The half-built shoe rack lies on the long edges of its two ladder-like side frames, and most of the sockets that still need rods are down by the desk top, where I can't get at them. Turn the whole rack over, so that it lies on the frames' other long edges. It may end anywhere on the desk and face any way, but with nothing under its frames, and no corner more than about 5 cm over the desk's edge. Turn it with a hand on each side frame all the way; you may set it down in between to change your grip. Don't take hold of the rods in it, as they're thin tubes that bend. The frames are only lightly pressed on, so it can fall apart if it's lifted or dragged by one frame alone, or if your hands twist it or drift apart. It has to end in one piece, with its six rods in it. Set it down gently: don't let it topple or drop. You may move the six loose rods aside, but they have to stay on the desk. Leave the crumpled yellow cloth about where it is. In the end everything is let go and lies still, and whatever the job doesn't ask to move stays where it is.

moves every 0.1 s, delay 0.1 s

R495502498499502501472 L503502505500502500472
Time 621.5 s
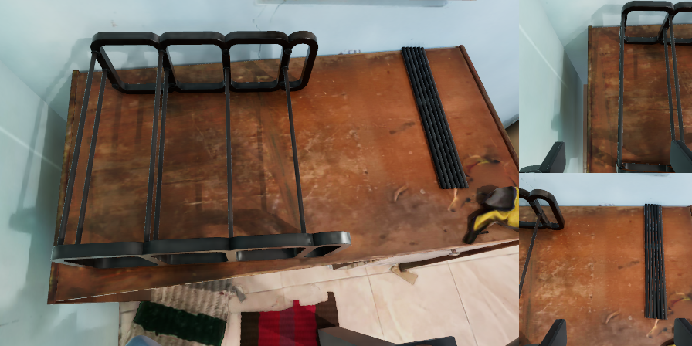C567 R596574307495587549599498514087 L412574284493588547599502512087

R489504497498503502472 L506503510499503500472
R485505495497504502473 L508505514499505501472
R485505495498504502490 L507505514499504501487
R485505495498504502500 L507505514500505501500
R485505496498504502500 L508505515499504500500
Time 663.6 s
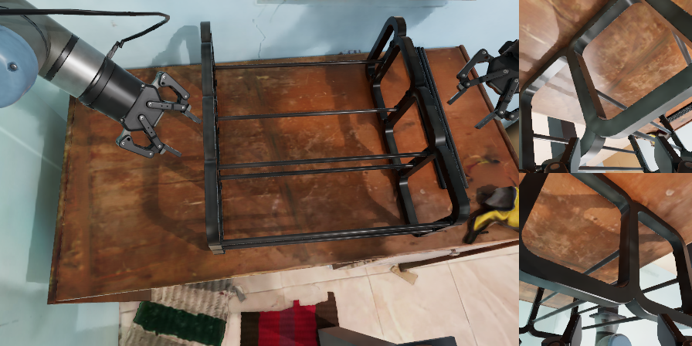C567 R604626333439564453566509425065 L473628319570570486547469582065

R507498486496517503500 L497508489488486487500
R506499487496517503500 L497510490489486487500
R505499489496516503500 L498511491489487488500
R503499493497512503500 L499509494493490492500
R503499494498510502500 L500508495493492493500
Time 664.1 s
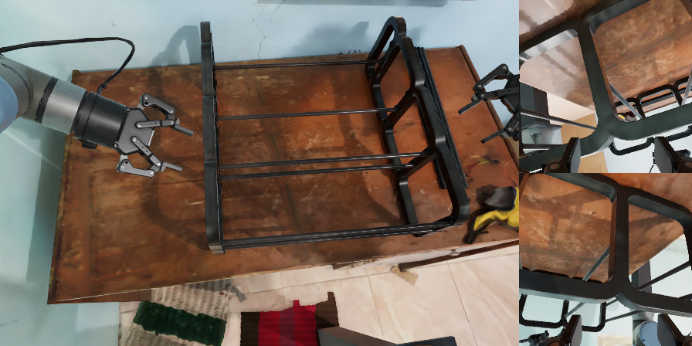C567 R607626327425557467544506411065 L472632315585553492523477595065

R502499495498509502500 L500508496494492493500
R502499494497510502500 L500508496493491492500
R501498496498507501500 L500506497495494494500
R501499497499506501500 L501506498496495495500
R501499498499506501500 L501506498496496495500
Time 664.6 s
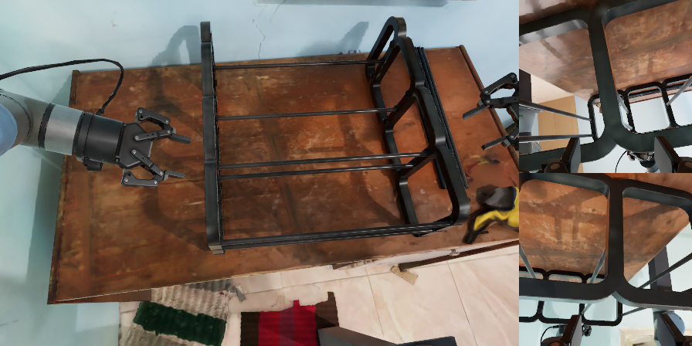C567 R607627325420554475532504405065 L472635313590543498510485598065

R501499497499507502500 L501507498496494495500
R500499498498507501500 L500506498496495496500
R500499498499506501500 L500506499496495496500
R501499499499505501500 L500504499497497497500
R501498499500504501500 L501504499497497497500
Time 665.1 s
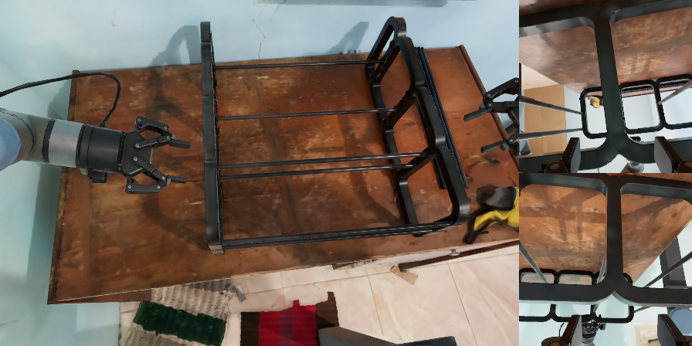C567 R607627324417552481523502403065 L472638313593537502502490599065

R500498499499503501500 L501504499498497497500
R499498499499503500500 L501504500498497497500
R500499499499503500500 L501504500498498498500
R500499499500503500500 L501503500498498498500
R501499500500503501500 L501503500498498498500
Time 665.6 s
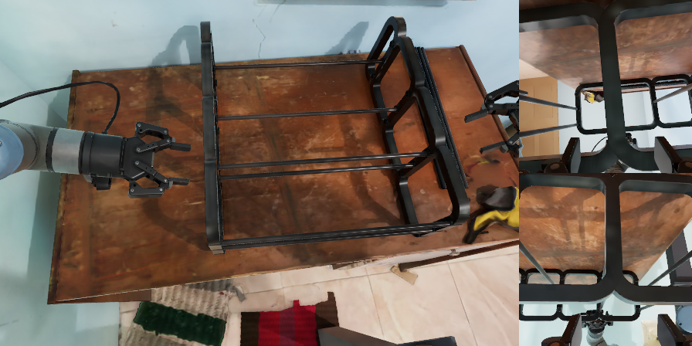C567 R607627324415551485518501402065 L473640312594534505498493600065

R500498500 L501503500498498498500
R501498500500503501500 L501503500498498498500
R500499499 L500503500498498498500
R500499499499503500500 L500503500
L501503500499498499500
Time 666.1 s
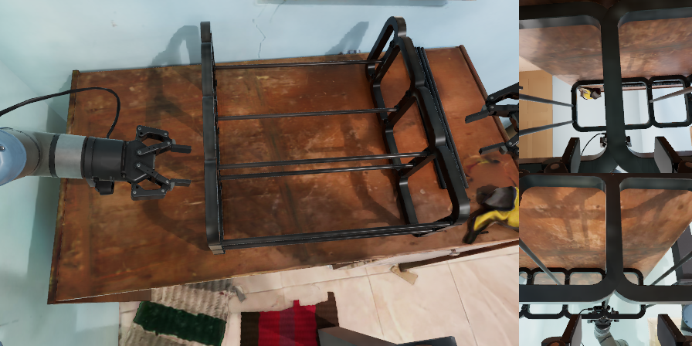C567 R607627324414550488514500401065 L473641312595531507494496600065

R500498500499502500500 L501502500499498498500
R500498500500502501500 L501502500498498498500
L500501500
R500499500500502500500 L500502500499499499500
R500500500500502500500 L500503500499498499500
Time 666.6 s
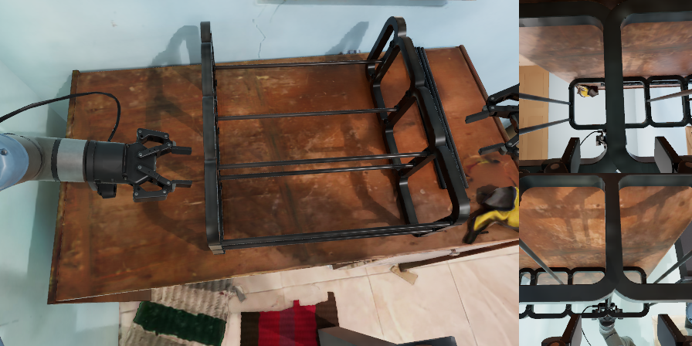C567 R607627324413549490512499401065 L473642312595529508492498600065

L501502500
hold
hold
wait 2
R499505500499501502500 L501502500500500498500
R498511500499501504500 L501504500
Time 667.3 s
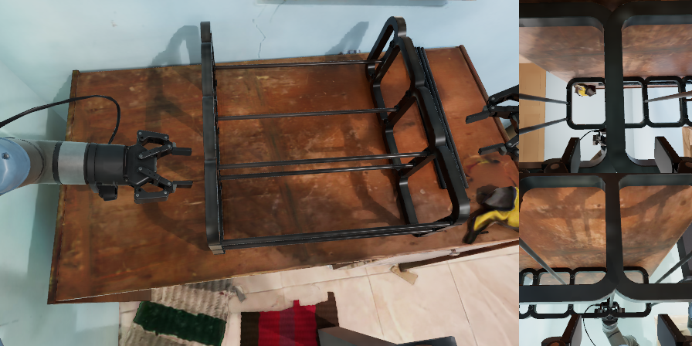C567 R607627324413549491510499401065 L473643312595528510490499600065

R497516500499500506500 L502507500500500497500
R497517500499500506500 L502507501500500497500
R497517499499500506500 L503508501500500496500
R496516499499500506500 L503507501500500496500
R495516499499500506500 L503506501501500497500
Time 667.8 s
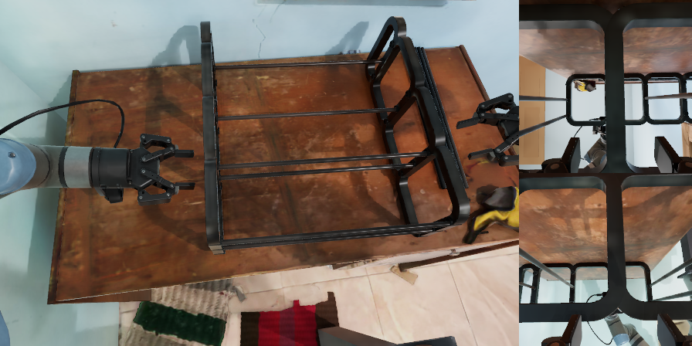C567 R605633324409542491510499400065 L474646312597523510490500600065

R495516500499500507500 L504506501501500497500
R495516499499500507500 L505507501500500496500
R495516499499500508500 L505507501500500496500
R494515500499500507500 L505506501500500496500
R494514500499500508500 L505505501501500496500
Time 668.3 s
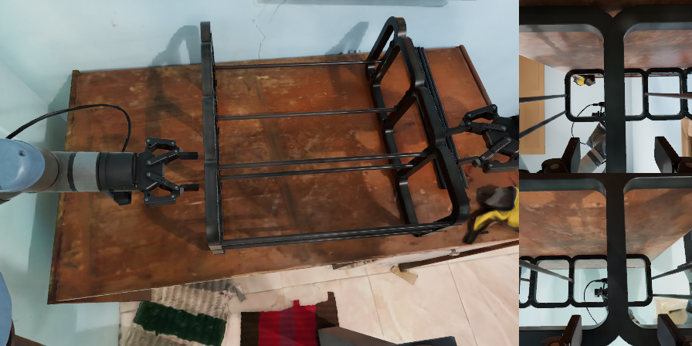C567 R603640324406532491510500400065 L476648313598518510490499599065

R495510500499500505500 L505504500500500497500
R494508500499500505500 L505504501500500497500
R494508500499500505500 L505503501500500497500
R493510499499500507500 L506504501500500496500
R496506500500500504500 L503502500
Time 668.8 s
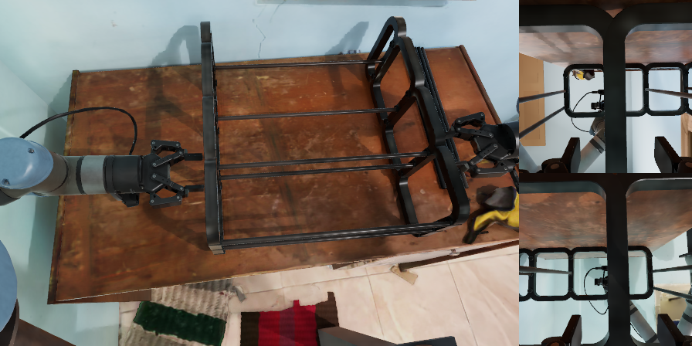C567 R601644324403523491510500400065 L478650313599513510490499599065

R495505500499499503491 L504502500500501498491
R495504500499499504491 L504502501500501498491
R494506500499499505492 L505503501500500498491
R495505500500500505500 L505503501500500498500
R496504500 L504502500
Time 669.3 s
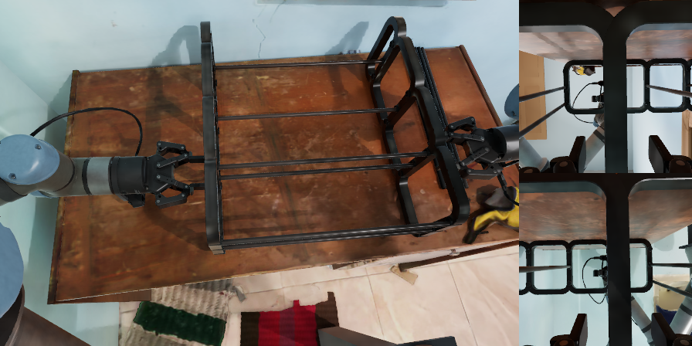C567 R599646323402516490510500401056 L480651313599510510490500599056

R496503500500500503487 L504501500500500498487
R495503499499500503487 L503501500500500498487
R495503499499500504488 L504501500500500498487
R495503500499500503500 L504502501
R496503500499500503500 L504501501500500498500
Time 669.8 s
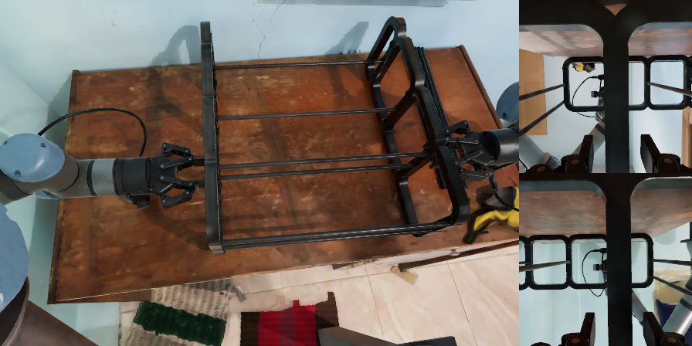C567 R597647323401511490510500400043 L482651313599507510490499600043

R496503500 L504501500
R497502500500500502500 L503501500
R497502500500500502500 L503501500
R497502500 L502501501
R497502500499500502491 L502501500500500499491
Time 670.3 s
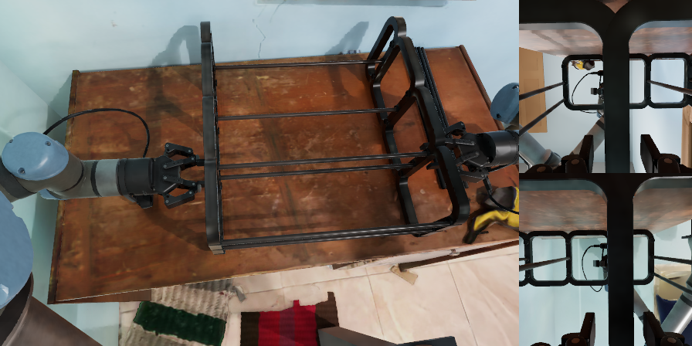C567 R596648323401508490510500400043 L483651313599505510490499600043

R497501500499500502491 L502501500500500498491
R497501500499500502492 L503501500500500498491
R497501500500499502500 L503501501
R496502500500499502500 L503501501
R496502500500499502500 L503500501500500499500
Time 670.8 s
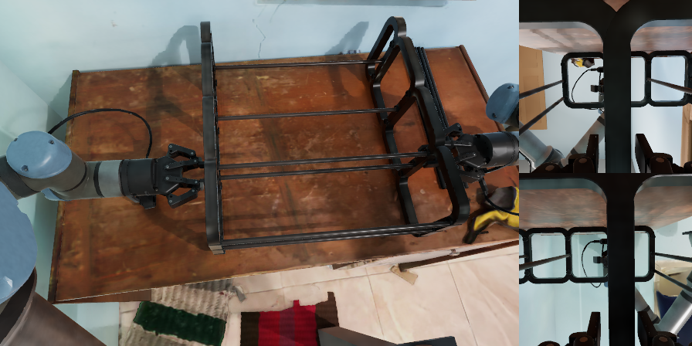C567 R595648323401505490510500400034 L484651314599504510490499599034

R496502499499500502500 L503500500
R497501500 L503501500
R498501500499500502465 L501501500500500499465
R499501500499500501465 L501501500500500499465
R500501500500500501467 L500501500500500499466
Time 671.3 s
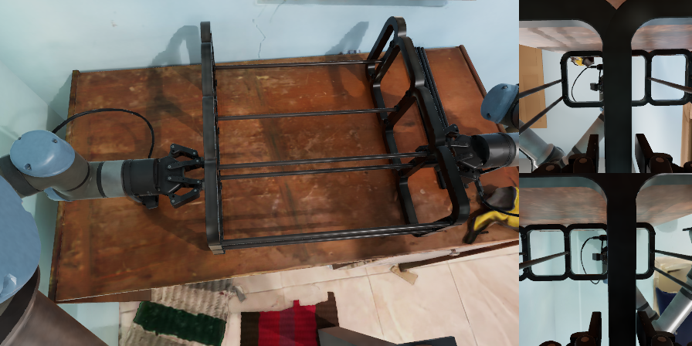C567 R594649323401503490510500400026 L485651314599502510490499599027

R499501500500500500479 L500501500500500500480
R499501500500500500479 L500501501500500500480
R499501499500500500479 L500501501500500500480
R499501499
R500501499
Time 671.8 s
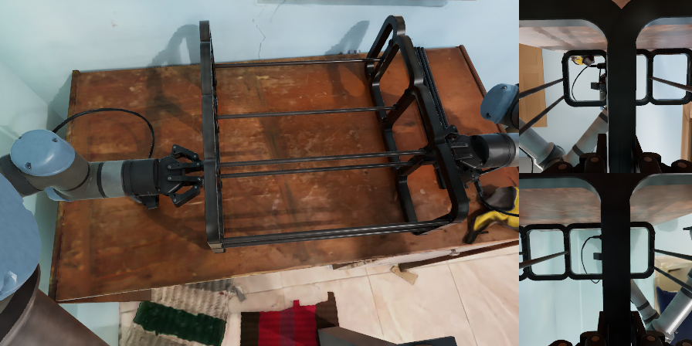C567 R594649323400502490510500400020 L485651314599502510490500599020

R500501500
hold
hold
hold
hold
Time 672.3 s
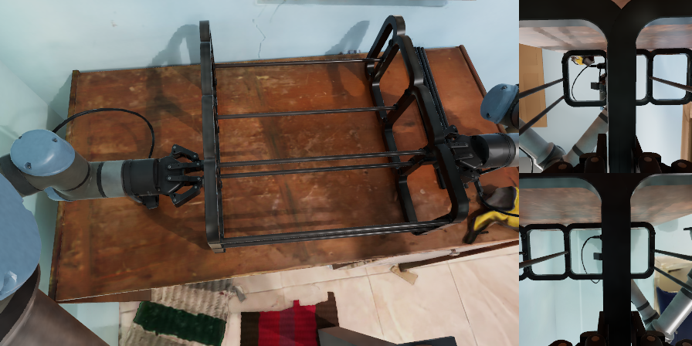C567 R594649323400502490510500400020 L485651314599502510490500599020

hold
R500498499 L500498500
R500495499501499500490 L500495500501500500490
R500492500 L500493500502500500490
R499491500502500500490 L500491500
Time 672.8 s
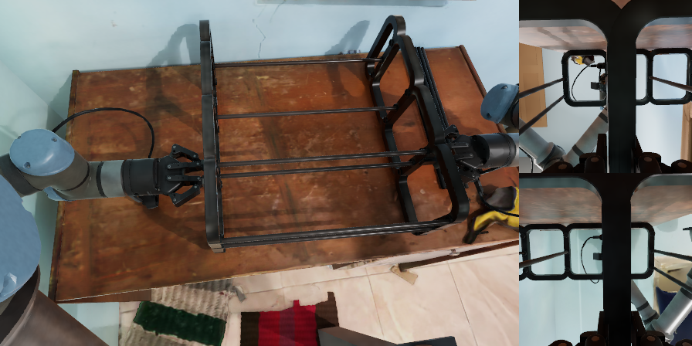C567 R594648323401503490510501400020 L485650314599502510490499599020

R499492497503500501490 L500493498503500500490
R499494495503500501490 L500494496503500500490
R500494490504500501490 L501495492505500500490
R500493487505500500490 L501493489506500500490
R500488481510500501490 L501489484511501501490
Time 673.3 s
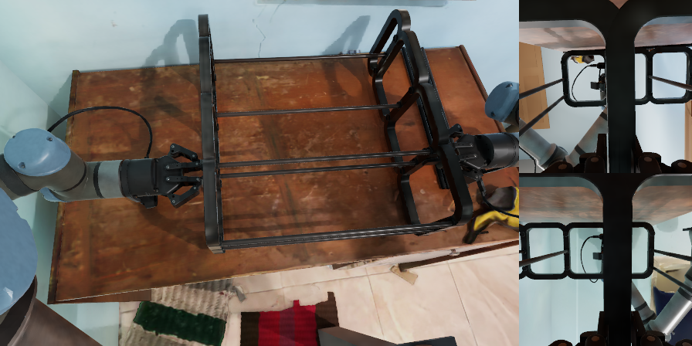C567 R594645321400502490510505401020 L485648312599502510490494599020

R500485478514500501490 L500485480514501501490
R499481476518501502490 L500481479518501502490
R499480477519501502490 L500480481519500501490
R498480482521501502490 L500480486520501502490
R498481485520500502490 L500481489520501501490
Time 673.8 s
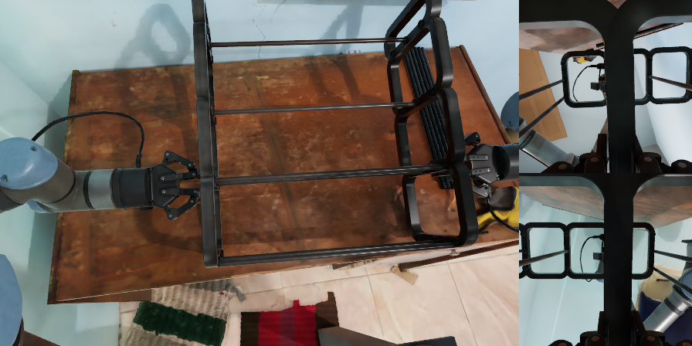C567 R594639312400503492508530405020 L485641304599502510491470595020

R497484490520500501490 L500483494520501502490
R497486492519500501490 L500485496520501501490
R497488495519500501490 L499487499520501501490
R497489498520500502490 L499488500520501501490
R496491500520500502490 L498490503520500501490
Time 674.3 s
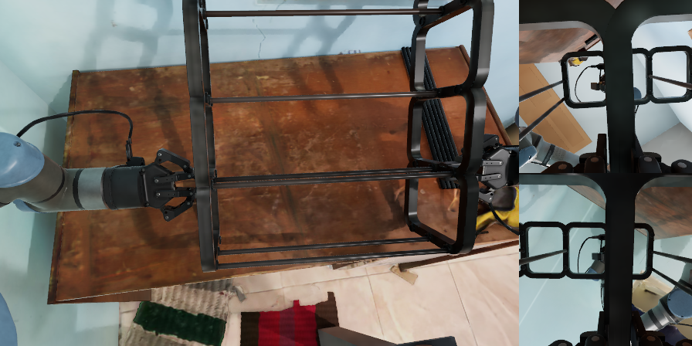C567 R593632308400503493507558419020 L485634302600501509493441581020

R496492502520501502490 L498492505520500501490
R496495504520501502490 L498494506520501501490
R496496504520500502490 L498496507520501501490
R495499505520500501490 L497498508520501501490
R495501506520500501490 L497500508520501501490
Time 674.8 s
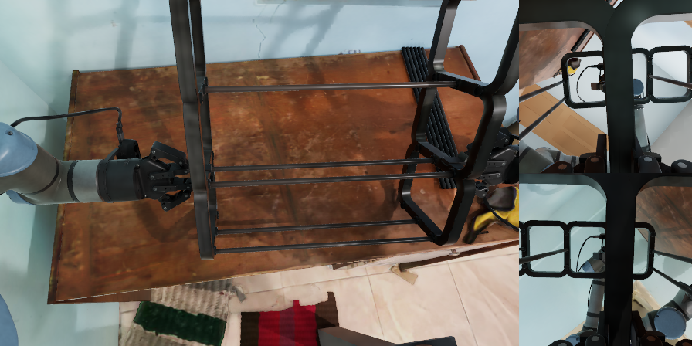C567 R592630309400502495505581441020 L483631305600500509495419558020

R495504507520501501490 L497502509520501501490
R496505507520500502490 L498504509520501501490
R497504506513500501490 L499503506513501500490
R497504505511500501490 L499503505511501500490
R496504504510500500490 L498504505510500500490
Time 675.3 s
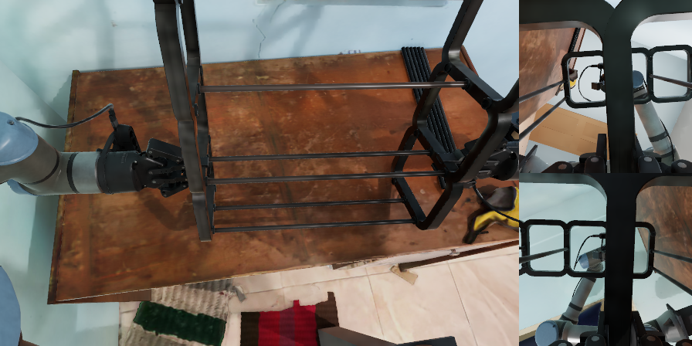C567 R590631312400502496503594465020 L482632309600500508497406534020

R496506504513500501490 L498505506513500500490
R497505503508500501490 L499504504508500500490
R497505502507500501490 L499503503507501500490
R498504502506501500490 L499504503506501500490
R497505503508500500490 L499505503508501500490
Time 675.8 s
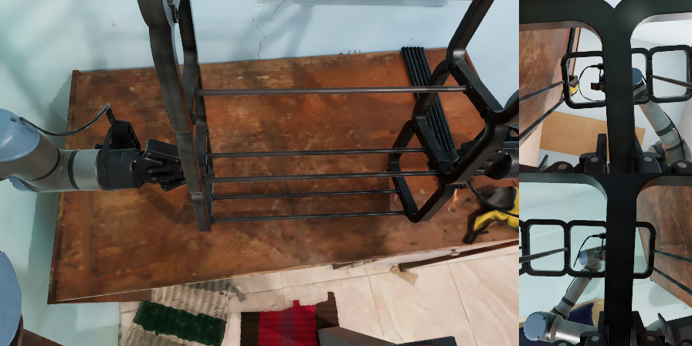C567 R589633313400502497502598479020 L481634311600499508497402520020

R498505503507500500490 L499505503507500500490
R497504503507500501490 L499504503507500500490
R498503501505500501490 L500503502505500500490
R498504501504500501490 L500502502504501500490
R498503501503500500490 L500503501503501500490
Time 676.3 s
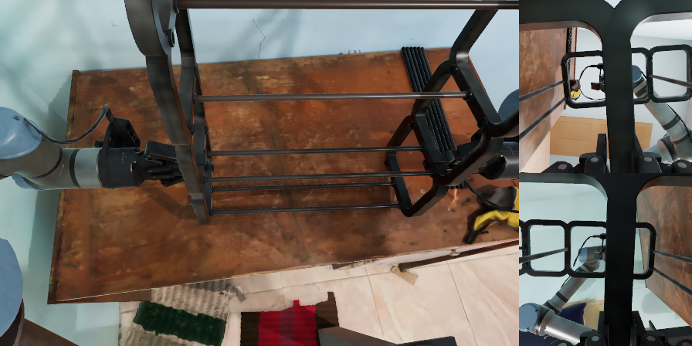C567 R589635314400501498502599490020 L480636312600499507498400510020

R498504501504500500490 L500503501504501500490
R498503501504500500490 L500503500504500500490
R498503500504500500490 L500502500504500500490
R498503501503500500490 L500503501503500500490
R498503501503500500490 L499503501503500500490
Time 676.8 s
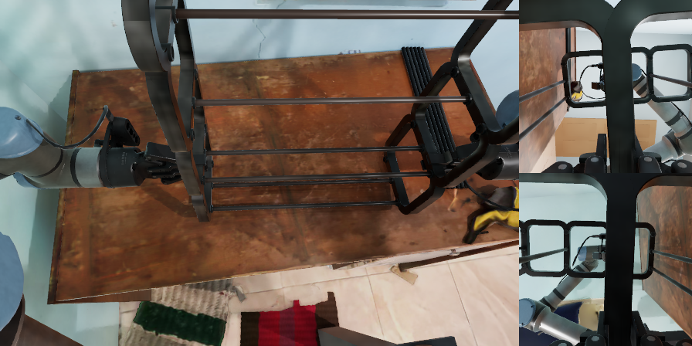C567 R588637314400502498502600495020 L480637313600499507499400504020

R498502501503500501490 L499503501
R498503501503500501490 L500502501503500500490
R498503501503500501490 L500502501503501500490
R498502501503500500490 L500502501504501500490
R498502501 L500503501
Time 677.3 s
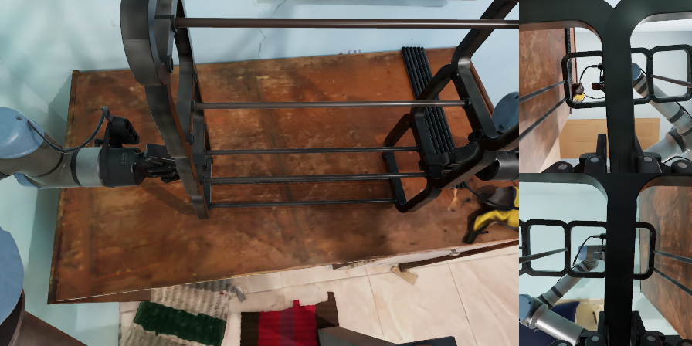C567 R588638315400501498501600500020 L479638313600499507499400499020

R499502501503500500490 L500503500502500500490
R498502500 L500502500502500500490
R499502500503500500490 L500502500503500499490
R499502500
hold
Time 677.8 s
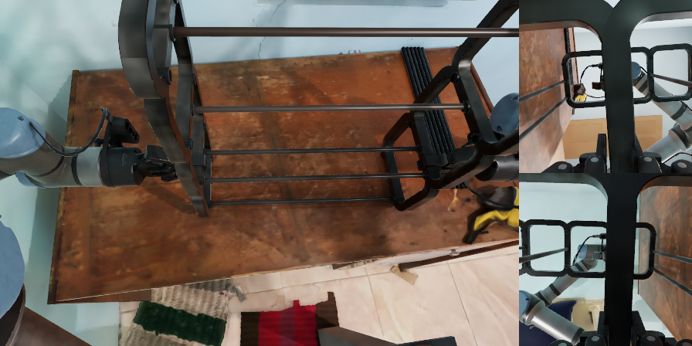C567 R588639315400501498501600504020 L479639313600499507499400495020

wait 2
R499501500
R499502500 L500501500
R499503500
R499503500
R499503500 L500501500
R499503500 L500502500500500501490
